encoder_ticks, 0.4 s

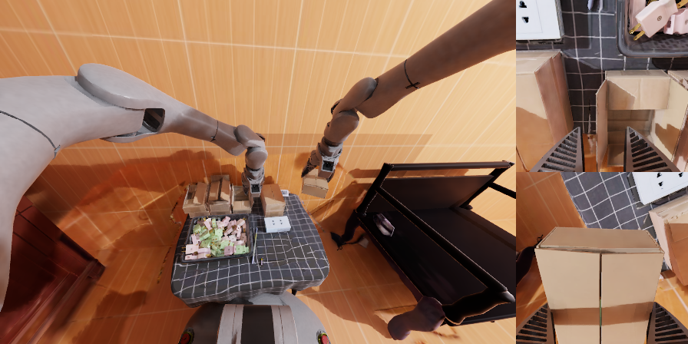R joints 94 -22 -165 -100 3 18 31, 610 -262 254, 40 -11 -91, 28 96 0, 106. L joints -56 17 125 -87 13 -7 -55, 624 36 137, 40 5 -91, -12 99 0, 46. Base. Camera 40 22 649, 83 -2 -55, 0 -100 4
3122,1801,168,908,2078,2251,2399,106,1408,2243,3471,1061,2190,1965,1425,46,0,0,2048

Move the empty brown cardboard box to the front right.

3122,1801,168,908,2078,2251,2399,66,1401,2225,3481,1077,2186,1967,1435,46,0,0,2048
